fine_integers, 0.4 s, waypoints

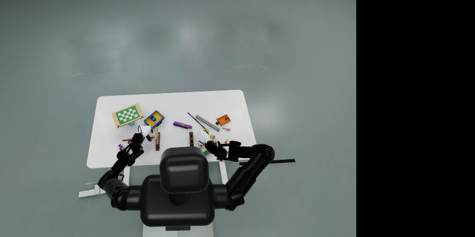R 379 -174 79, 0 0 -100, 72 70 0, 49, tips -45 115 186, -45 182 203, -49 123 148, -68 130 138, -88 137 128. L 444 175 50, 3 -52 -86, 100 4 1, 31, tips 36 111 189, 39 178 200, 43 125 148, 65 130 140, 85 134 133. Camera -90 -7 1309, 47 0 -88, -1 -100 0
37880,-17362,7915,12208,28918,-27,4923,-4472,11543,18646,-4466,18235,20280,-4920,12341,14850,-6826,13004,13769,-8750,13677,12780,44356,17505,4983,18742,19429,-5132,3062,3611,11097,18912,3882,17783,20048,4327,12496,14764,6459,13018,14046,8542,13421,13296

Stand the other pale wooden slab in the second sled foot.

40255,-21416,4490,18841,25190,0,5798,-4472,11574,18635,-4457,18266,20277,-4920,12341,14850,-6826,13004,13769,-8750,13677,12780,44343,17495,4976,18735,19440,-5122,3628,3611,11099,18912,3885,17741,20047,4327,12496,14763,6459,13018,14046,8542,13421,13296
